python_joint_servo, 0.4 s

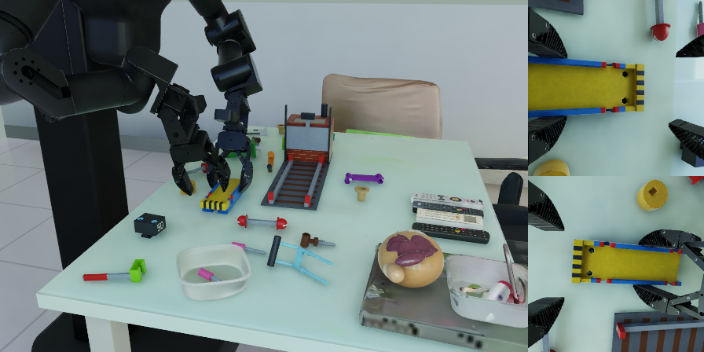R joints 2 -49 58 -135 37 54 48, 204 -90 79, 14 33 -93, 98 10 18, 80. L joints -19 49 -73 -118 6 43 -24, 203 49 22, 1 -50 -87, -100 -4 1, 68. Camera 648 -1114 556, -26 89 -37, 96 28 0
right.servo_j([0.032, -0.852, 1.016, -2.364, 0.654, 0.939, 0.843])
right.gripper.move(0.080)
left.servo_j([-0.328, 0.853, -1.272, -2.065, 0.105, 0.748, -0.417])
left.gripper.move(0.068)

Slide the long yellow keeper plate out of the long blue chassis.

right.servo_j([-0.084, -0.752, 1.050, -2.281, 0.647, 1.059, 1.030])
left.gripper.move(0.027)
